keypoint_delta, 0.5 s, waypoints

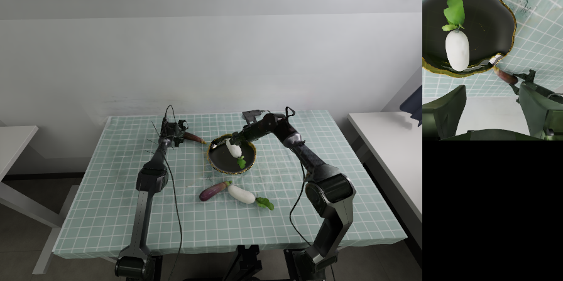R 113 638 536, -44 83 35, -84 -25 -47, 66. L -166 831 731, 10 83 55, -16 56 -81, 40. Camera 855, 0 77 64, 100 0 0

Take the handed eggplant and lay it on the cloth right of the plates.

R490500481506502503500505492 L500500500502497504500503496
